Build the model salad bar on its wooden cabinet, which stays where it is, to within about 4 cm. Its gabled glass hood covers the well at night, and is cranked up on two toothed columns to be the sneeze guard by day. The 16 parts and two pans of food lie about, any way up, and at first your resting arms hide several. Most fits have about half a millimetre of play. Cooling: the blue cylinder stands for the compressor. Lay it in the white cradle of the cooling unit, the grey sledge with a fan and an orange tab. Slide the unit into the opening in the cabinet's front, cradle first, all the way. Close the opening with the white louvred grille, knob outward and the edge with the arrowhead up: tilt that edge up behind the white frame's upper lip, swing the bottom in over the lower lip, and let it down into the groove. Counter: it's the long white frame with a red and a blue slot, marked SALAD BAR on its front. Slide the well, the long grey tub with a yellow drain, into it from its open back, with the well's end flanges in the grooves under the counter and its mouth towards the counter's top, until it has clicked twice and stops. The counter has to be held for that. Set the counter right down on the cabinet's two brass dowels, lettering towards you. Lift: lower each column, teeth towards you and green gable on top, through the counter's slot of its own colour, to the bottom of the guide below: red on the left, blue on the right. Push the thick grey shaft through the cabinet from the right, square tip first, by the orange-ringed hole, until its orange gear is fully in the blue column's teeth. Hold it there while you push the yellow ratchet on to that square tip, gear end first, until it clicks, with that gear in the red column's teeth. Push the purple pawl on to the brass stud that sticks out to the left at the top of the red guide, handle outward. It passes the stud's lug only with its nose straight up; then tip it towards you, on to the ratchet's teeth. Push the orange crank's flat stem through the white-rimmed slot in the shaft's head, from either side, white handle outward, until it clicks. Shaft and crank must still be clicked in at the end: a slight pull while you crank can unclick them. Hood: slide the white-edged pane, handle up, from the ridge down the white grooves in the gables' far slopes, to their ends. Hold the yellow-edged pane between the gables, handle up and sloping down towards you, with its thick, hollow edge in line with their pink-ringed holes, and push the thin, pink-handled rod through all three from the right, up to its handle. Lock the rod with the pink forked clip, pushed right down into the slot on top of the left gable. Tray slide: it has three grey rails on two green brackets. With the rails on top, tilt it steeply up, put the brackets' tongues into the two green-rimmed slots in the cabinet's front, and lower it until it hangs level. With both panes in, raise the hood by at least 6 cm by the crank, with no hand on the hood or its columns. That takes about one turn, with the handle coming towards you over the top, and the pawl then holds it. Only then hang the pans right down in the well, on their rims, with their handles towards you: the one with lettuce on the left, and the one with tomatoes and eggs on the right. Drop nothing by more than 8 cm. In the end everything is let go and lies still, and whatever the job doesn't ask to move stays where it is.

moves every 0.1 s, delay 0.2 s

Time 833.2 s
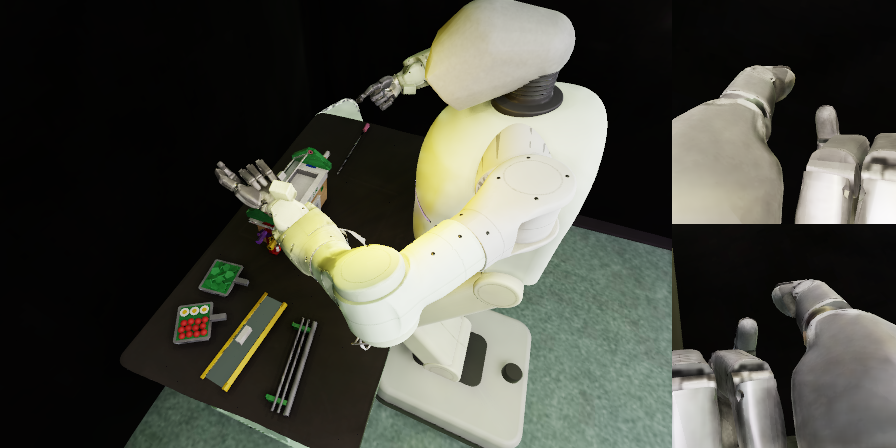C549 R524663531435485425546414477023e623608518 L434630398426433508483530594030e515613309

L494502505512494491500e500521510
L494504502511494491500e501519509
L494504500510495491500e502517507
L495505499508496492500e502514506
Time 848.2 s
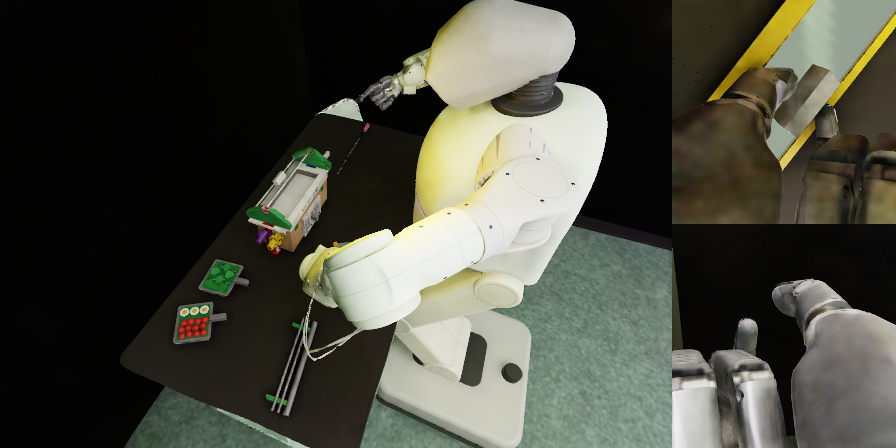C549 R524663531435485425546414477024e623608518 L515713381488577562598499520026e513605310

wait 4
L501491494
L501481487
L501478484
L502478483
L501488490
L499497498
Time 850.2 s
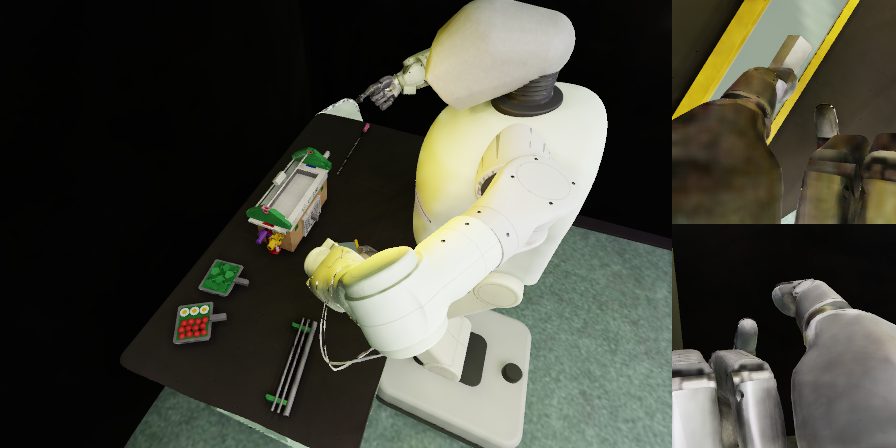C549 R524663531435485425546414477024e623608518 L519704378489573567599506510026e519603301

L509502518507511510500e502515499
L508501519509512511500e503516498
L507499520509512512500e504517498
L506497521510512513500e505517497
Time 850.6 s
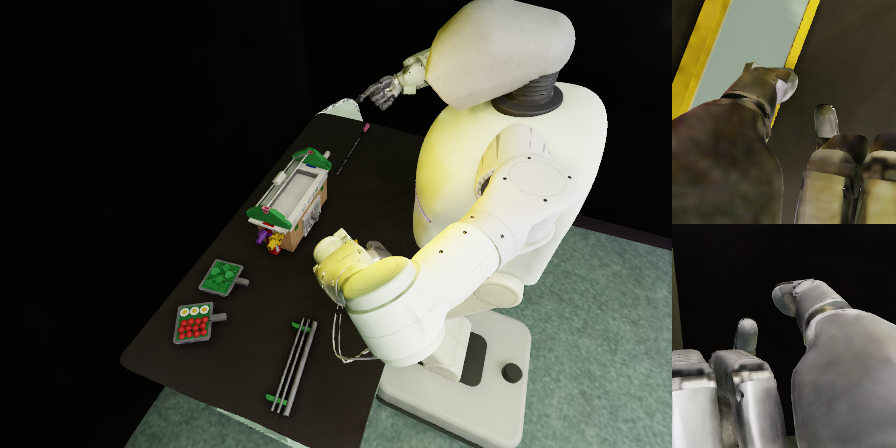C549 R524663531435485425546414477024e623608518 L522705385492564576598519494026e520609301

L503496522511512514500e506517497
L501494521511511515500e507517497
L499492520511511517500e508517495
L497491520511510518500e509517495
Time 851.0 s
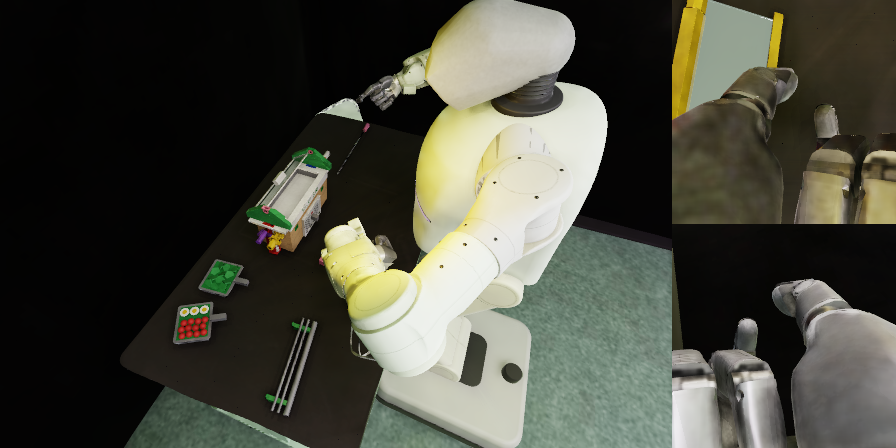C549 R524663531435485425546414477024e623608518 L524703395495550586589542481026e522617300

L495489519511509518500e510516495
L492488516510508519500e512515494
L490486514510507520500e513514493
L487485511509507521500e513513493
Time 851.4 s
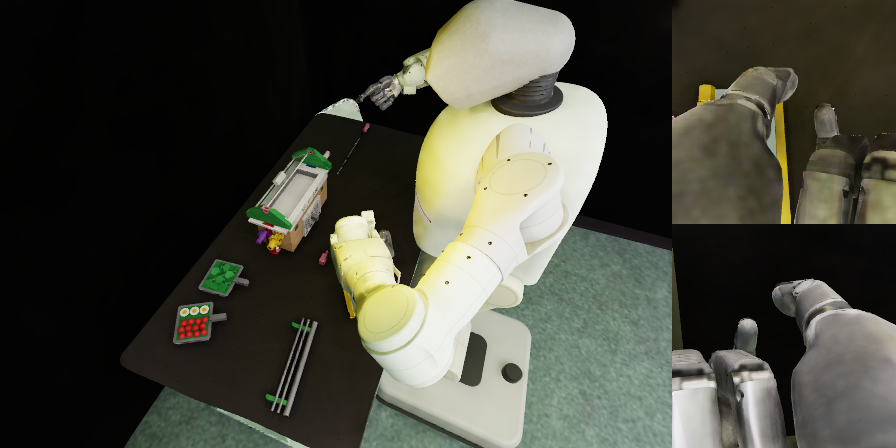C549 R524663531435485425546414477024e623608518 L521699403497534594570568478026e526623298

L485485508508506521500e513511493
L485484506507505521500e514510493
L484483504506505521500e514509493
L483483501505504521500e514508493
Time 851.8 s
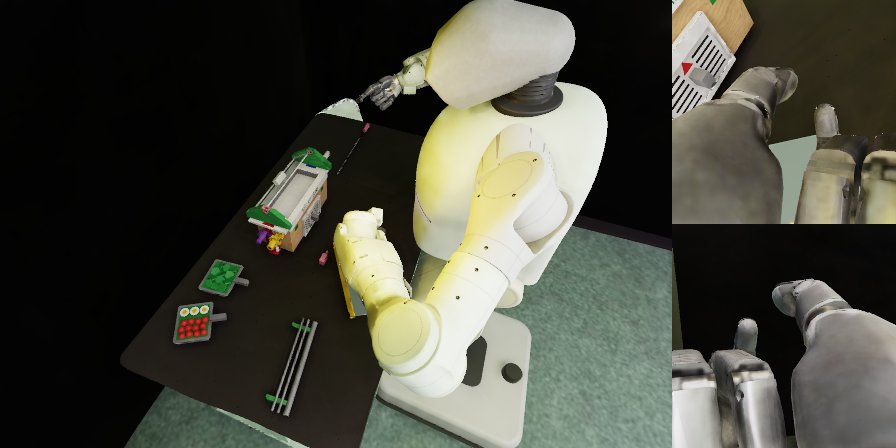C549 R524663531435485425546414477024e623608518 L515692408497520598542589483026e531629295

L483484498504503521500e514506492
L484485496502503520500e513505493
L484485495501503519500e512504494
L485486494500502518500e512503494
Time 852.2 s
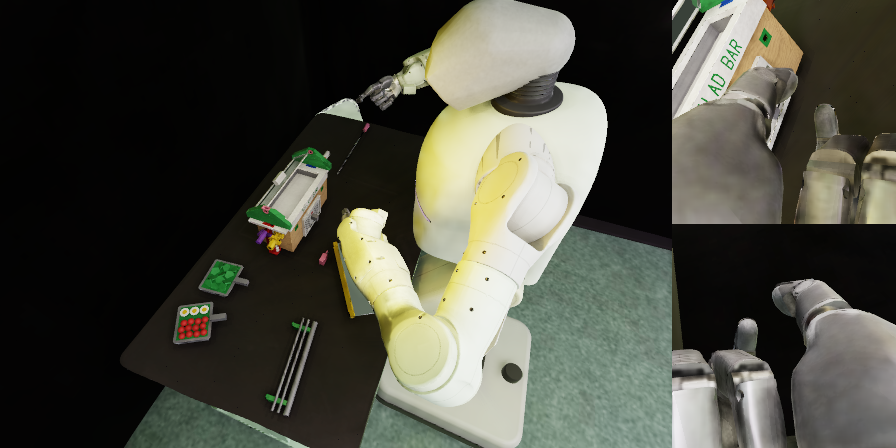C549 R524663531435485425546414477024e623608518 L507684408498513599510599487026e537632291

L486487493500502517500e511502494
L488488493499502516500e510501494
L490489493498501514500e509500495
L491491493499501512500e508500496
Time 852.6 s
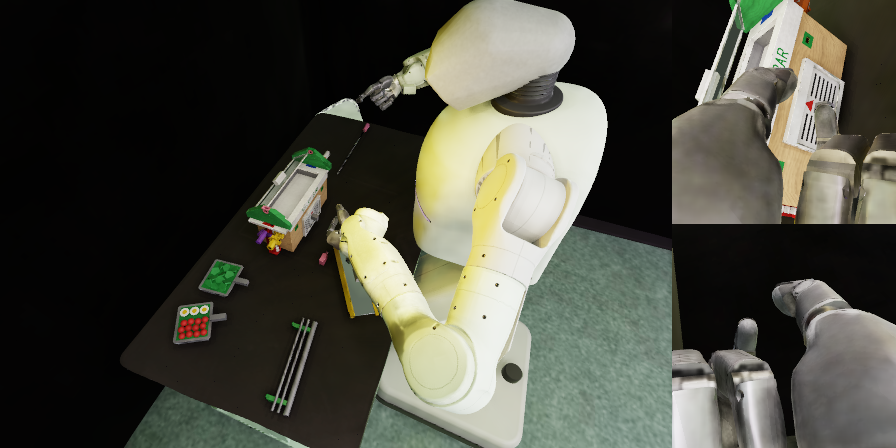C549 R524663531435485425546414477024e623608518 L500678405498512599482598487026e542633289

L492493494499502510500e507500496
L494494495498501508500e505500497
L496496497499500505500e503500498
L498498498499500503500e502500499
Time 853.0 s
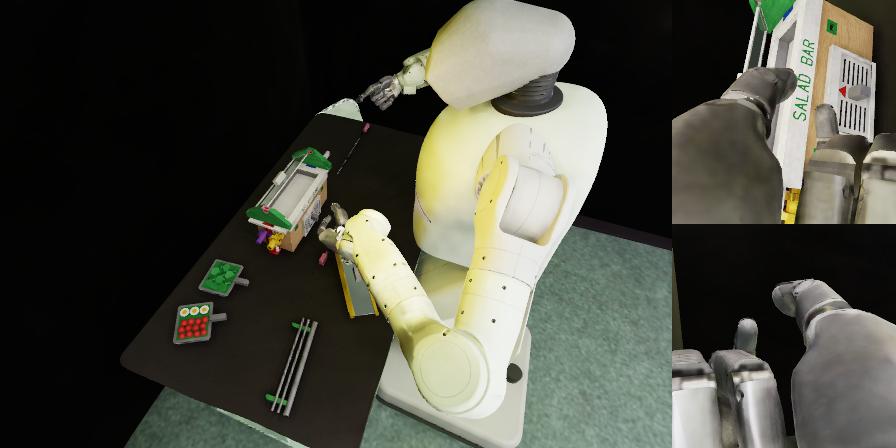C549 R524663531435485425546414477024e623608518 L497674403498514599465593486026e545633287

Le501500499
hold
hold
hold
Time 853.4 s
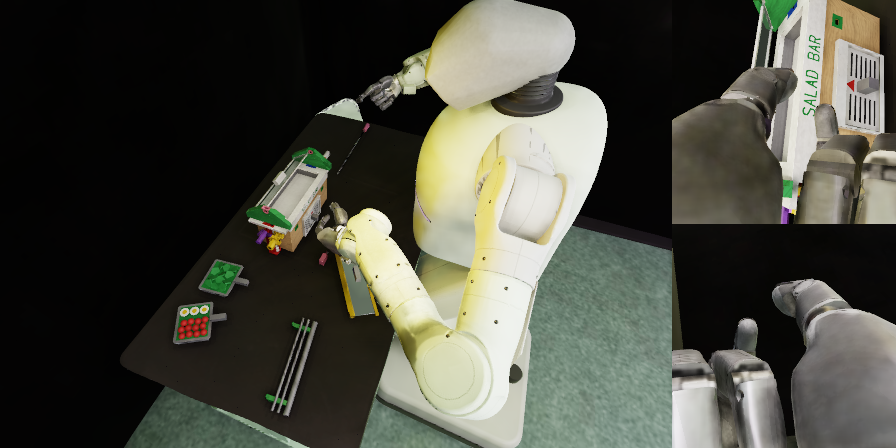C549 R524663531435485425546414477024e623608518 L496673402497515599461591485026e546633287

hold
Le501500500
L500501500500501502500e502502500
L501502501500501504500e503504501
L501504501500501505500e505507501
L501505502499501507500e506509502
L502506502498502508500e508510502
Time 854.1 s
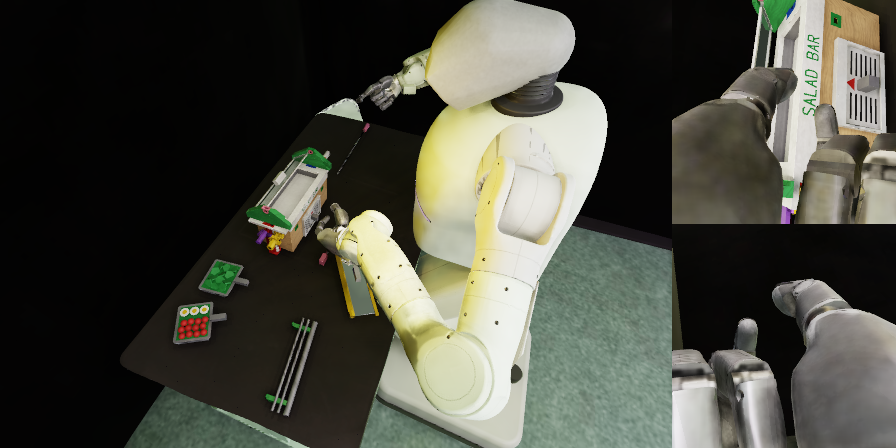C549 R524663531435485425546414477024e623608518 L496674402498516599457589485026e547634287

L503506501498502509500e510511502
L503507500498502510500e513512502
L504507500498502512500e515513502
L504509499497502513500e517513502
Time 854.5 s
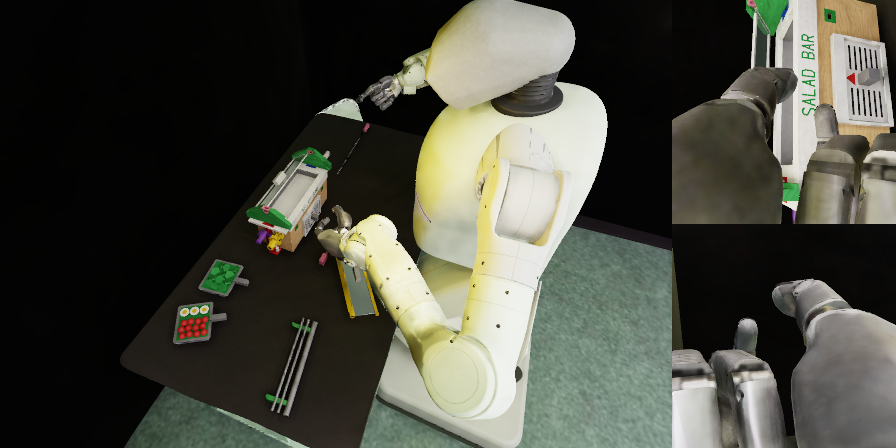C549 R524663531435485425546414477024e623608518 L497676402498519598445582483026e551638288

L505510497496502513500e519513502
L506510496495501513500e522512502
L506511494494501513500e523511502
L507511492494501514500e525510502
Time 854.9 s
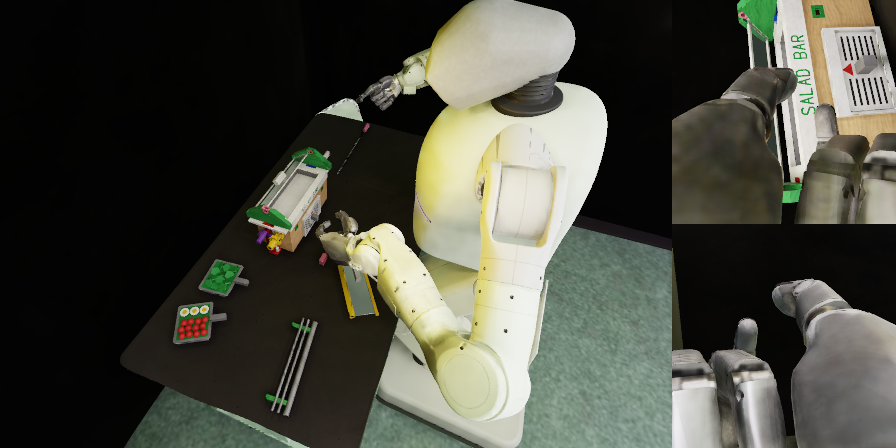C549 R524663531435485425546414477024e623608518 L498680401497524597429568481026e559644289

L508512491493501514500e527508502
L509514489491501513500e528507503
L509515487490501513500e529505503
L510515485489501513500e530503503
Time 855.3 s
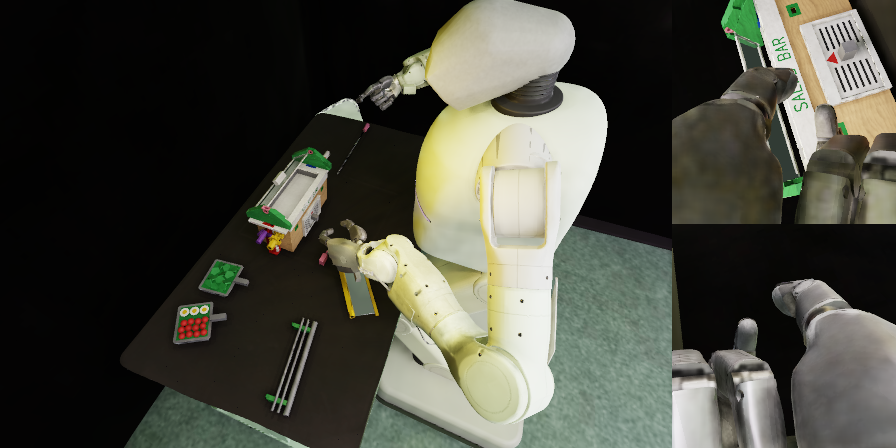C549 R524663531435485425546414477024e623608518 L501685398492533594416549476026e570647290

L511515484488501512500e530501502
L512516483487501510500e529499503
L512516482487501510500e529497503
L513516481487501509500e528495503
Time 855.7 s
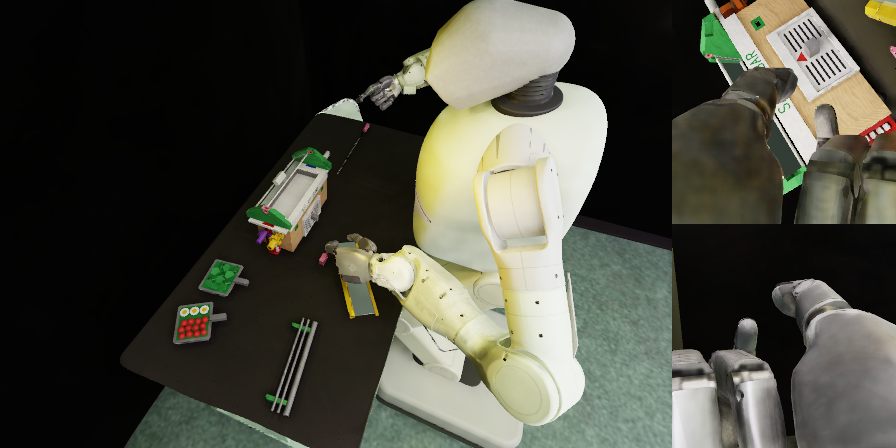C549 R524663531435485425546414477024e623608518 L505691391486548587408527470026e582648291

L514516481487502508500e526494503
L513515482487502507500e524493503
L513514482487502506500e522493503
L512512483488502505500e520492503
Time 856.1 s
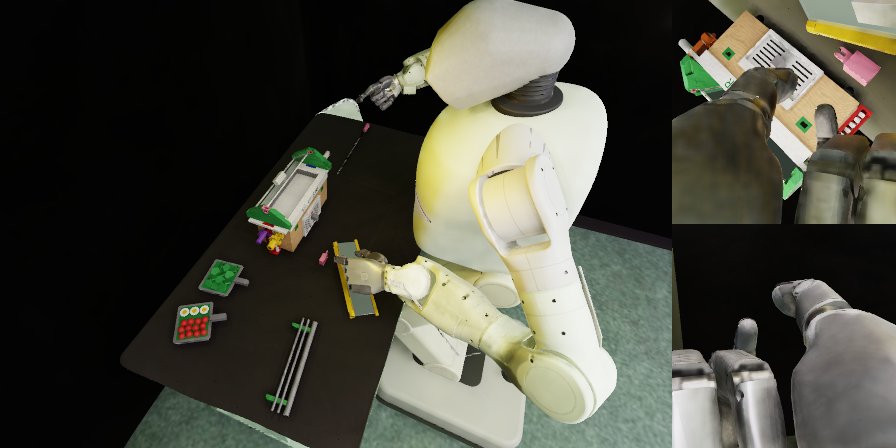C549 R524663531435485425546414477024e623608518 L511698383480562576405507469026e593646292

L511511485489501504500e517493503
L510509487491501503500e514494502
L508507489493501502500e511494502
L506505493495501502500e508496501
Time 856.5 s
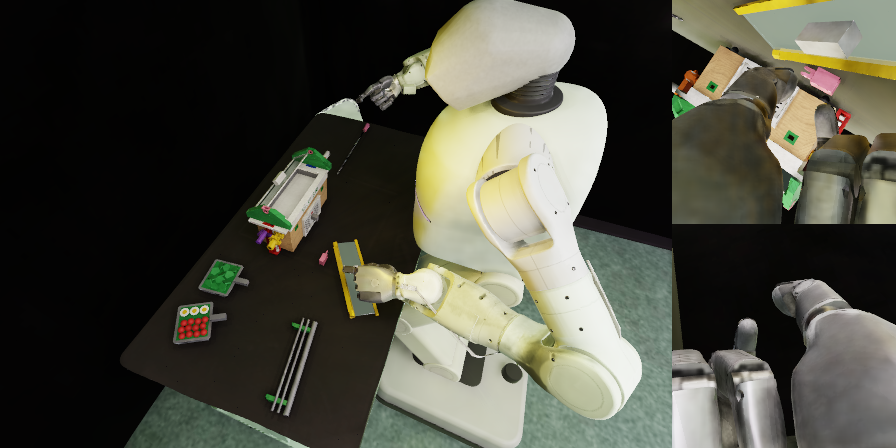C549 R524663531435485425546414477024e623608518 L515703376477573565404495471026e601643293

L504503496497501501500e505498501
L502502498e502499501
hold
hold
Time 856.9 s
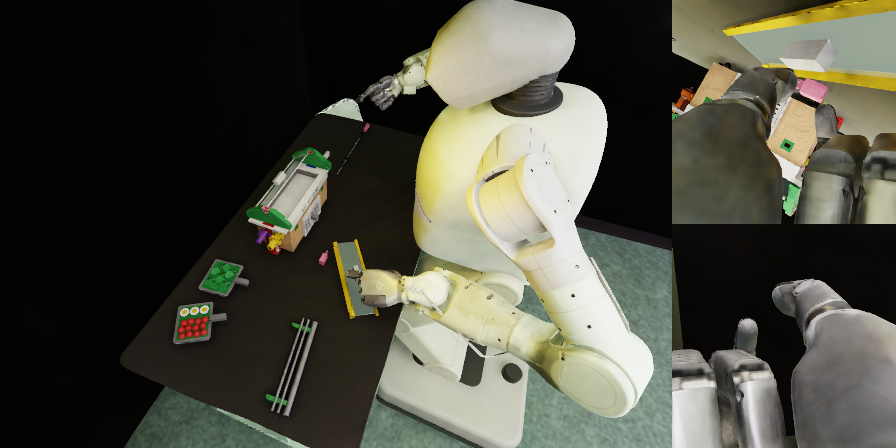C549 R524663531435485425546414477024e623608518 L517704373476576560404491473026e604642293

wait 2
L499504503
L498507506
L497507507
L497507506500500499500
L498506505
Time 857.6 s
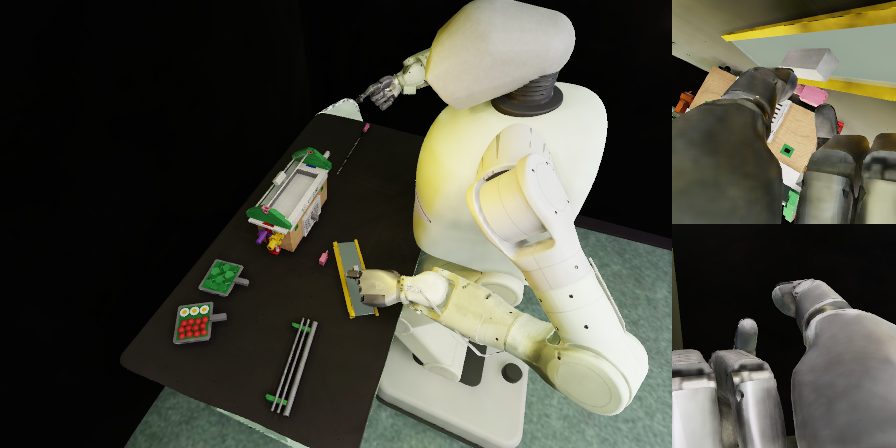C549 R524663531435485425546414477024e623608518 L517706375476576560404491473026e604644295

L498505504
L498504503
L498504503
L499504503
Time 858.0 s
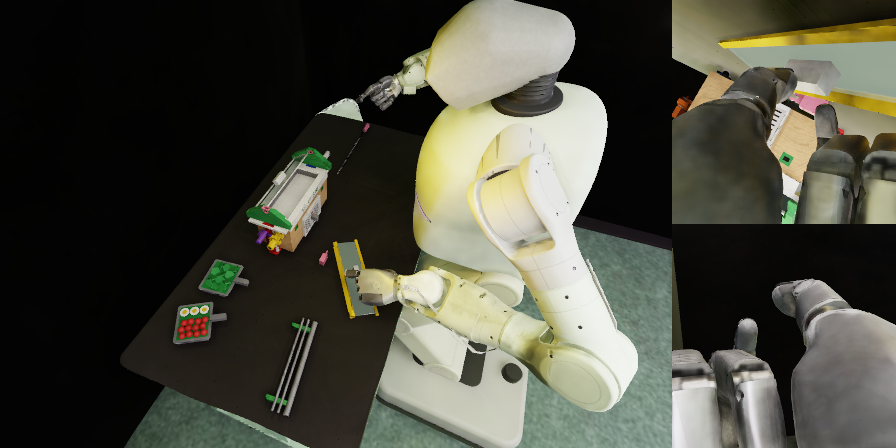C549 R524663531435485425546414477024e623608518 L516709377477576560404492473026e603646296

L499504503
L499503503
L498503503
L498503503
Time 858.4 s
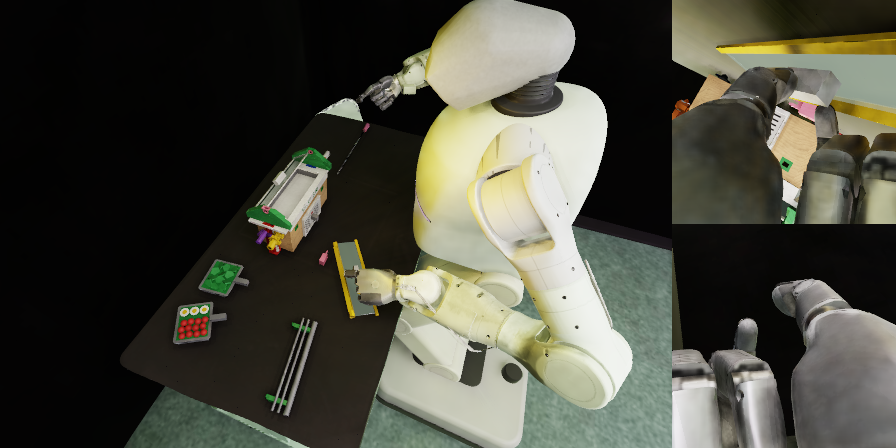C549 R524663531435485425546414477024e623608518 L516711378477577560404492473026e603648298

L499503502
L499503502
L499502502
L499502502
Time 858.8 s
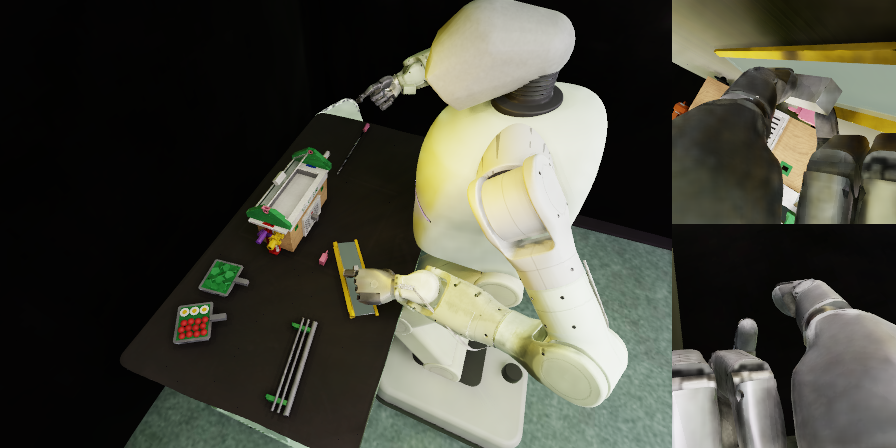C549 R524663531435485425546414477024e623608518 L515712379477577560404492473026e602649299

L499502502
L499502502
L499502502
L498501503500501500490
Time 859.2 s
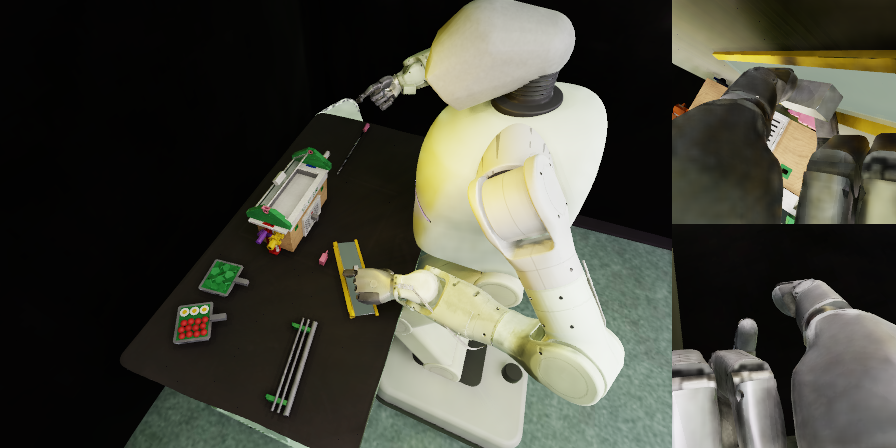C549 R524663531435485425546414477024e623608518 L515713380477577560404492473026e602650299

L498499503500501500490
L498499503
L499500502500500500484
L500500500500500500483
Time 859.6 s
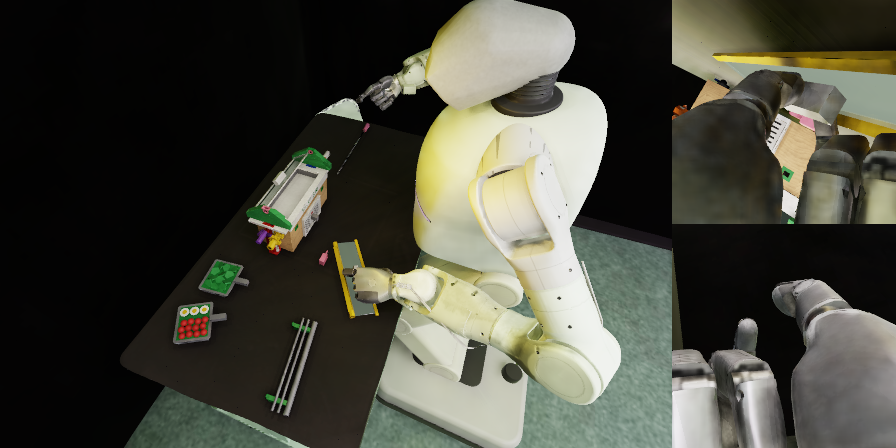C549 R524663531435485425546414477024e623608518 L515713381477577560404492474017e601651300

L500500500500500500490
L500500500500500500490
L500500500500500500490
hold
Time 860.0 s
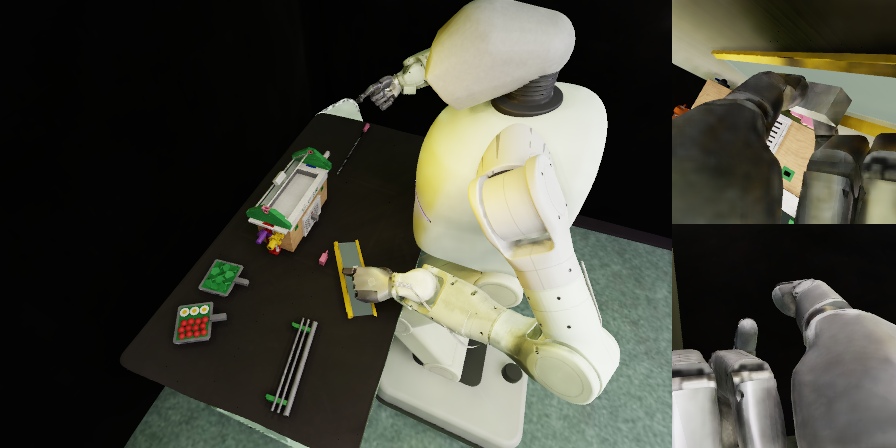C549 R524663531435485425546414477024e623608518 L514713381477576560404492474012e601651300

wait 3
L500497500
L500493500
L498481502
L497471504500501500490
L489466515501505502490
L481465526501509504490
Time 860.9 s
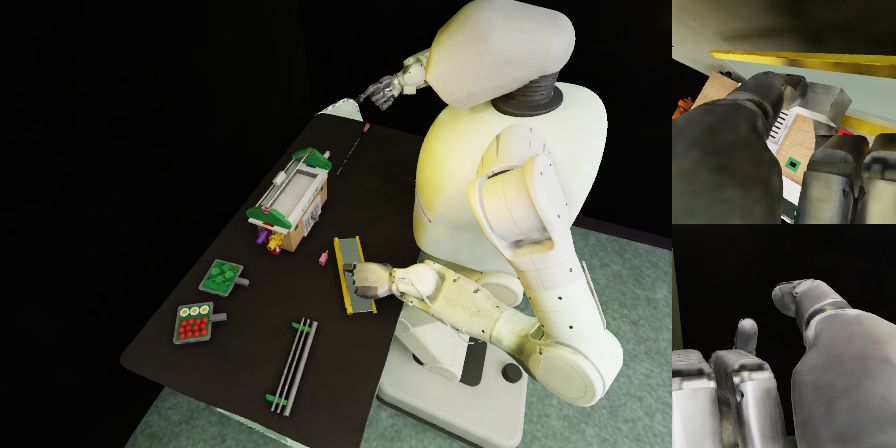C549 R524663531435485425546414477024e623608518 L514707382477577560404492474012e600651299

L478463531501510505490
L478463531501510505490e476519511
L478462530501511505490e473520514
L478462531501511505490
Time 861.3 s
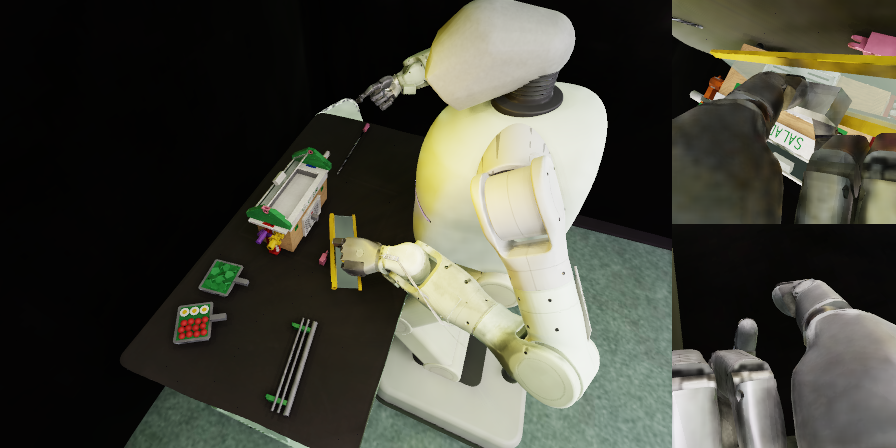C549 R524663531435485425546414477024e623608518 L507692393481575564402487487012e592655300

L478462531501510505490
L478462531501510505490
L478462531501510505490
L478462531501510505490
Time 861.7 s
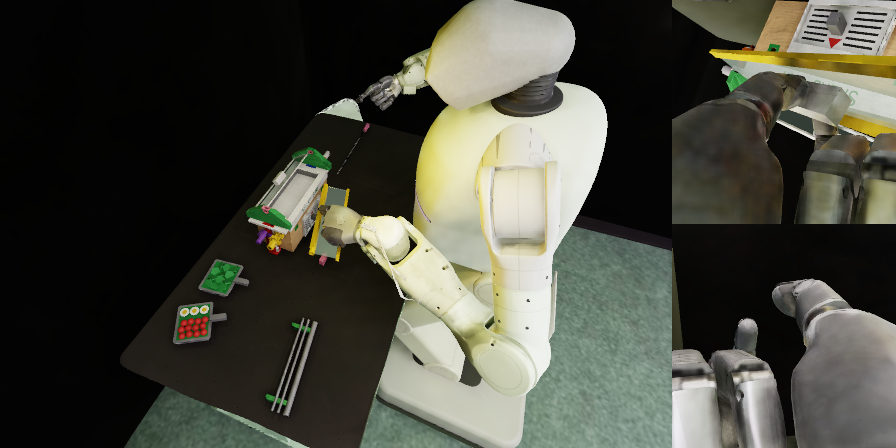C549 R524663531435485425546414477024e623608518 L497677406487573567402480502012e579662307

L478462531501510505490
L478462531501510505490
L479462531501511505490
L479461531501511504490
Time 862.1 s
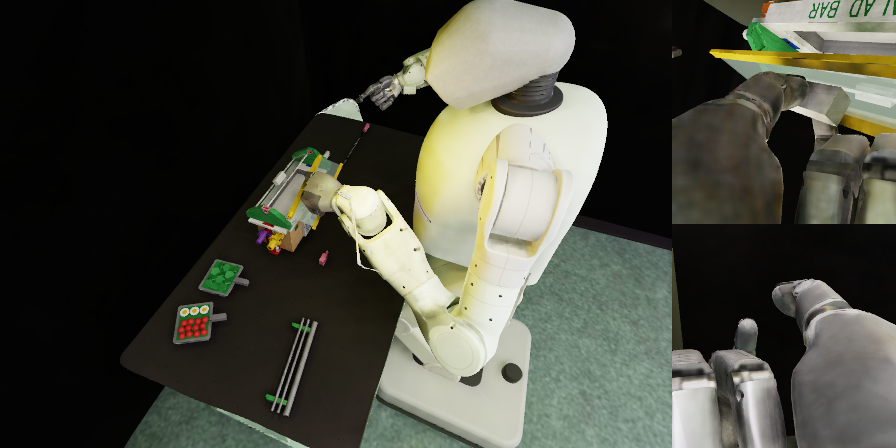C549 R524663531435485425546414477024e623608518 L488661419492572569405474517012e561666317

L488477517501506502490e478498520
L497493504
hold
hold
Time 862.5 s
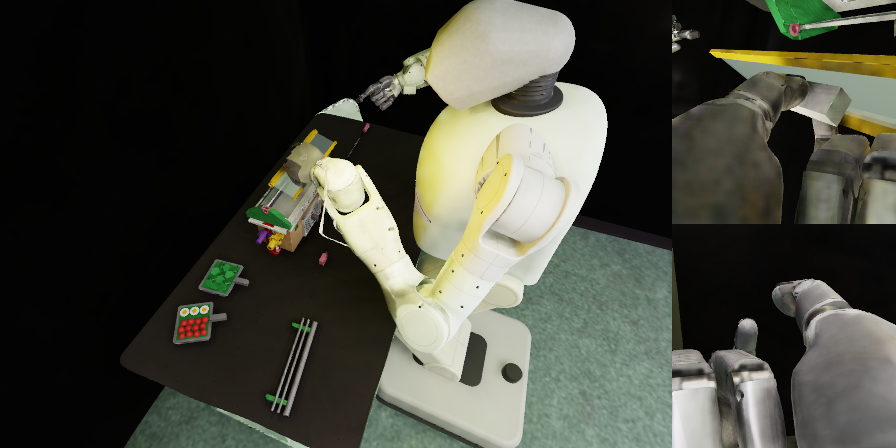C549 R524663531435485425546414477024e623608518 L481650428497571570409469527012e547666326

hold
R500501500501499500500e499500500
R500505501503499499500e498501500
R499510502506500498500e498501500
R500516504510500496500e497501500
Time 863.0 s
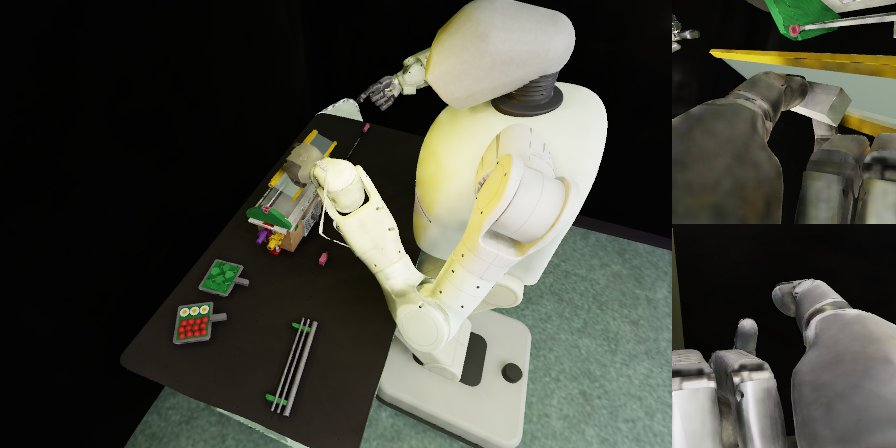C549 R524663532436486425546414477024e623609518 L481650428497571570409469527012e547666326

R501520506512499495500e496502500
R501523508514498495500e494503501
R502526510517497495500e494503501
R503526512520497496500e494502501
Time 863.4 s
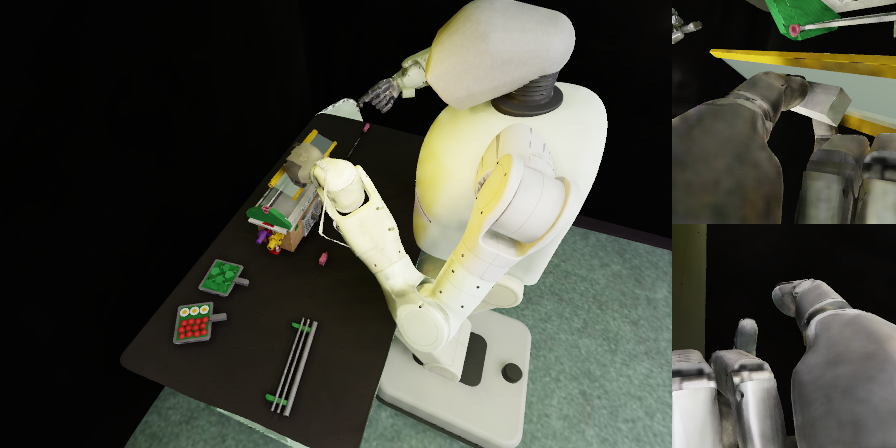C549 R525671534436502423541416464024e622609518 L481650428497571570409469527012e547666326

R503527514522496495500e493502501
R503526516523494495500e492502501
R504525517524492496500e492503501
R504523518525491497500e492502500
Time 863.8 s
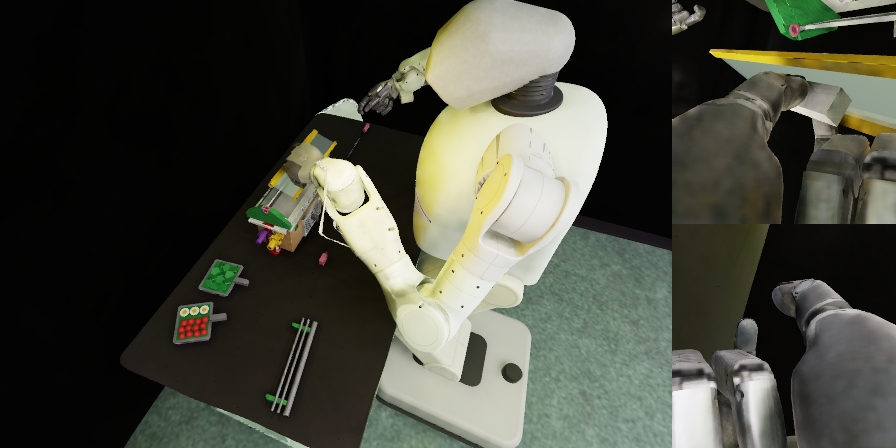C549 R526683539442531425538428441024e619610518 L481650428497571570409469527012e547666326

R504521518526490497500e492502500
R503517518526488497500e492502500
R503515518525486498500e491502500
R502513517525485498500e490502500
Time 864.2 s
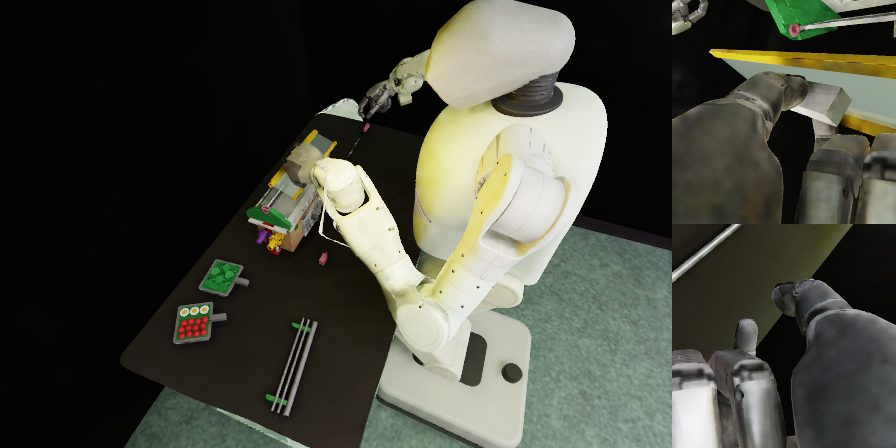C549 R529693547455562435545453424024e616611519 L481650428497571570409469527012e547666326

R501511516524484498500e491502500
R501509514522483498500e491502500
R501508512520482498500e491502500
R501506511519482498500e492501500
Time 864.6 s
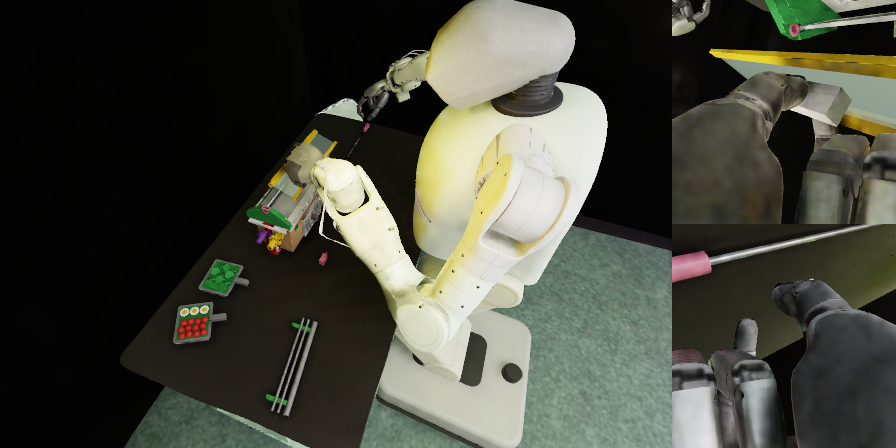C549 R530699555471584454562480424024e612612519 L481650428497571570409469527012e547666326

R501505509517483498500e493500500
R501504507515484498500e494500500
R501504506513485497500e495501500
R501503505511487497500e495501500
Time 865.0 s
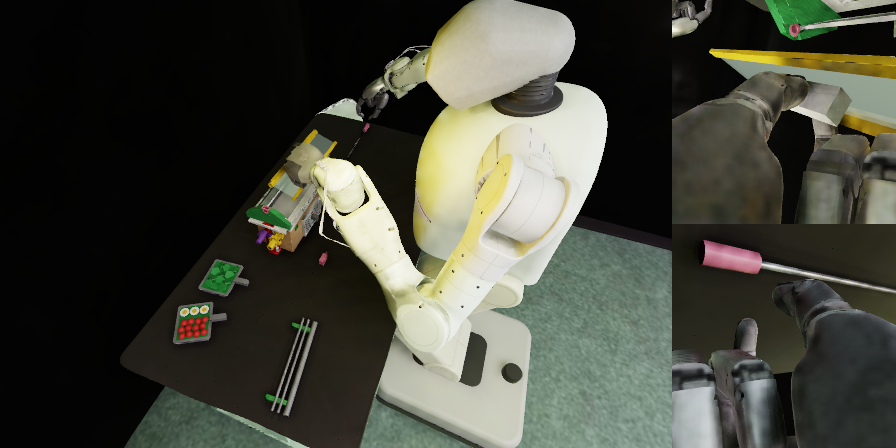C549 R531702560483595473580497440024e609612519 L481650428497571570409469527012e547666326

R501502503508490498500e496500500
R501501502505493499500e497500500
R500501501503496500500e498500500
Re499500500
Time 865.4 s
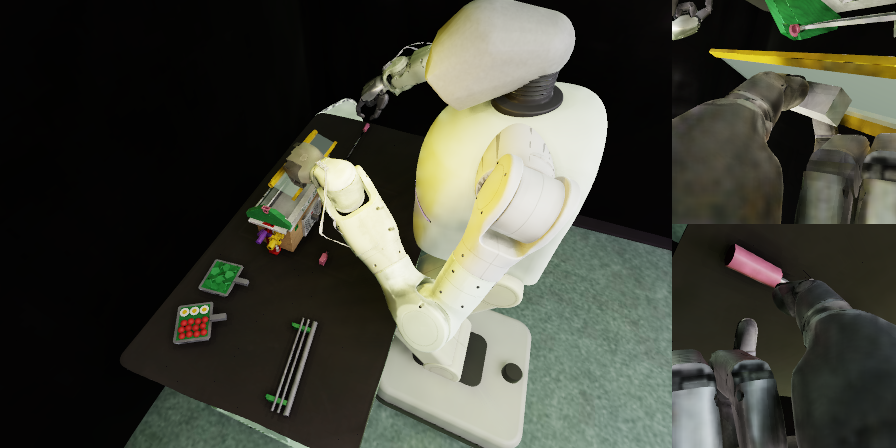C549 R532703562491598485589501454024e607612518 L481650428497571570409469527012e547666326

hold
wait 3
R500505500500500500508
R500509500500500500508
R500510499
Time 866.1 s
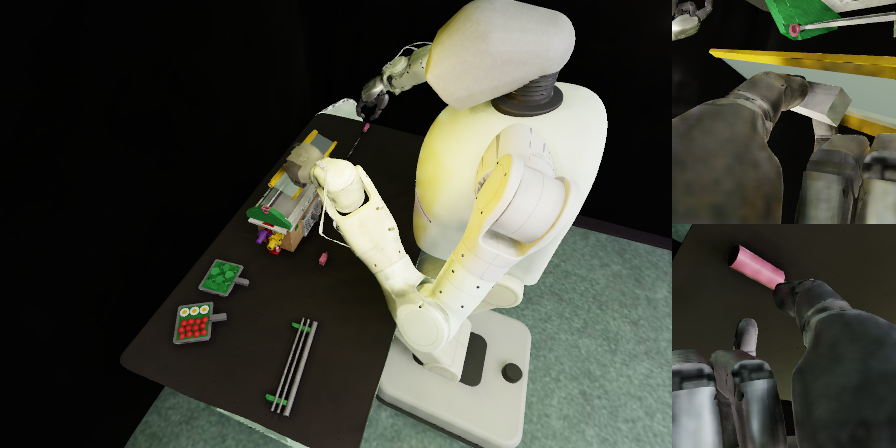C549 R532704563491599487590502456026e607612518 L481650428497571570409469527012e547666326

R500509499
R500508499
R500508499
R500506499
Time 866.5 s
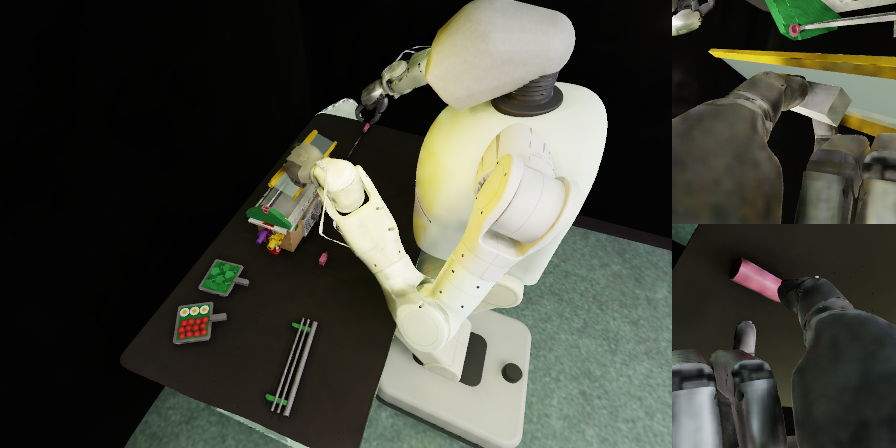C549 R532707563491599487590502456031e605615518 L481650428497571570409469527012e547666326

R500505499
R500505499
R499505499
R499504499
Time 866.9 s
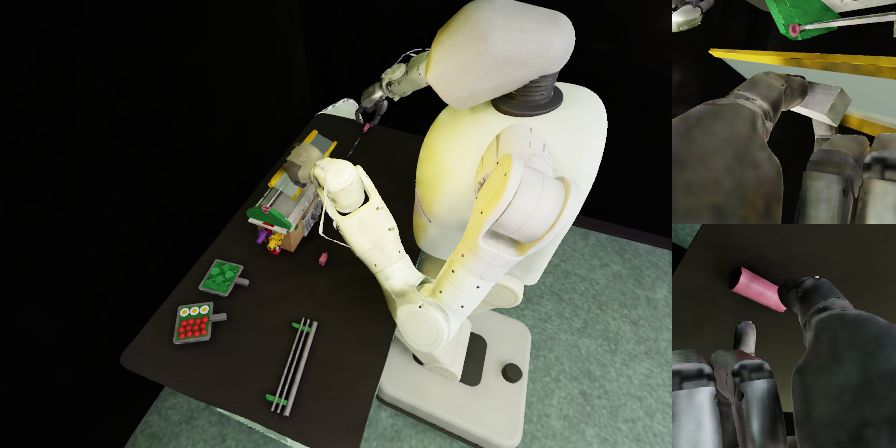C549 R532710562491599487590502456031e603616517 L481650428497571570409469527012e547666326

R500504499
R500504499
R500504499
R500503499
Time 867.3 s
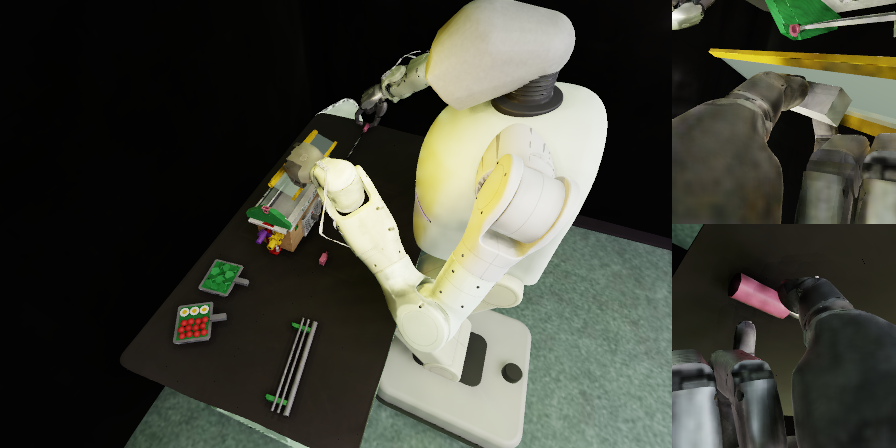C549 R532712562491599487590502456031e602617517 L481650428497571570409469527012e547666326

R499503499
R499503500
R500503499
R500503499
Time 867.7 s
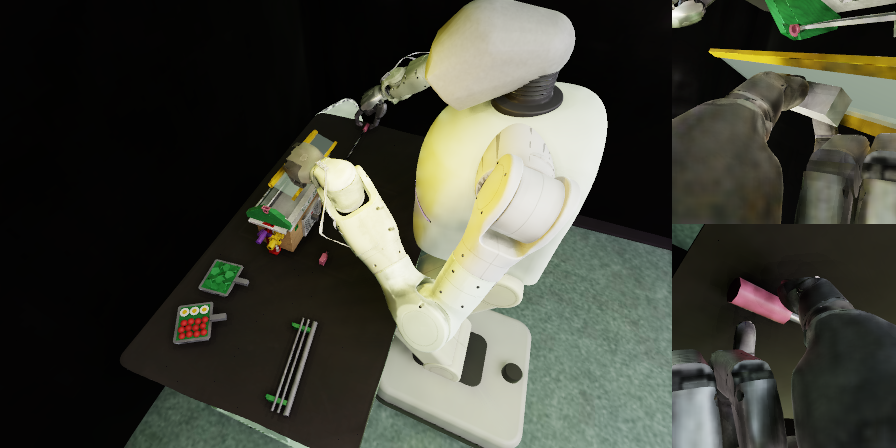C549 R532713562491599487590502456031e601618517 L481650428497571570409469527012e547666326

R500503499
R499502498500499499488
R498501498500499499488
R498501498500500500494
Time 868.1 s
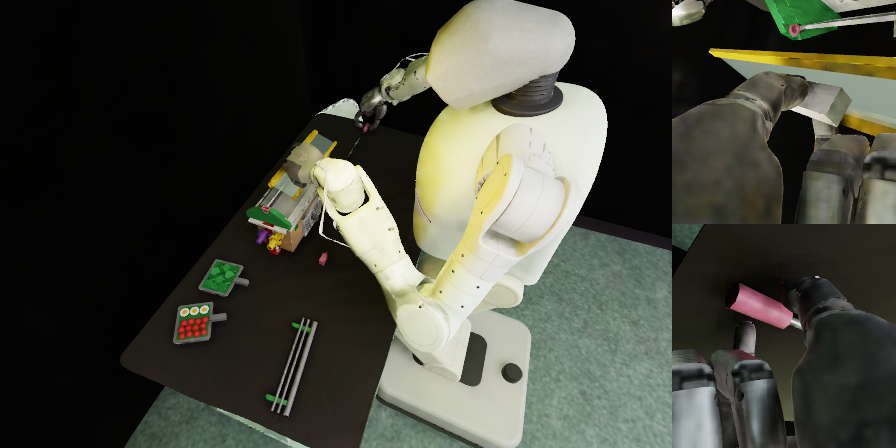C549 R531714562491599487590502457029e601619516 L481650428497571570409469527012e547666326

R500501499500500500487
R500500500500500500487
R501500500500500500495
R501500500500500500495
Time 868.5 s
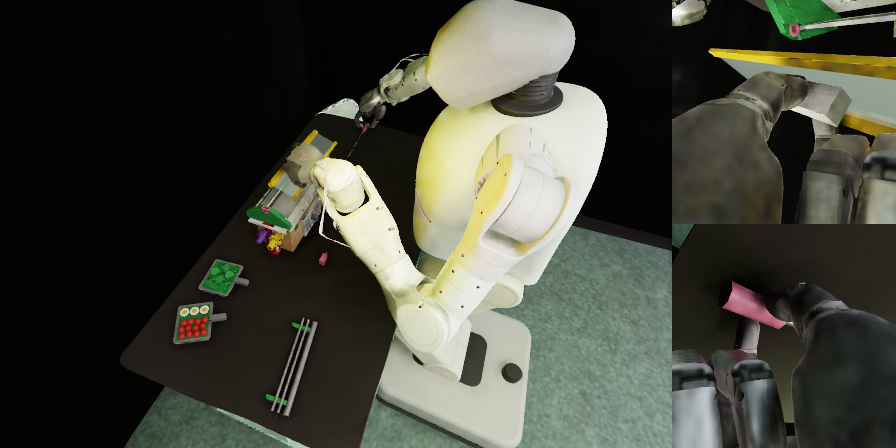C549 R531714561492599487590502457014e600619516 L481650428497571570409469527012e547666326

R500500500500500500495
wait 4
R500496500
R500493500
R500481500
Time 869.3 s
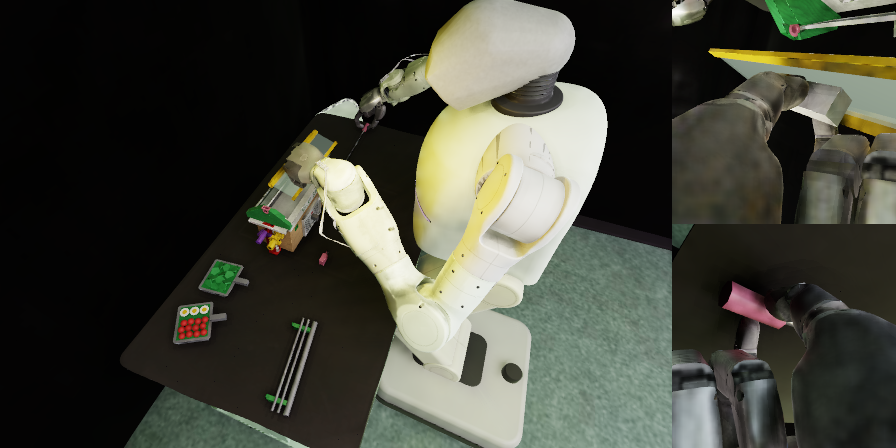C549 R531714561491599487590502457014e601619516 L481650428497571570409469527012e547666326

R498470499499500499490
R489460494497501497490
R480456487495502494490
R480459487496501494490
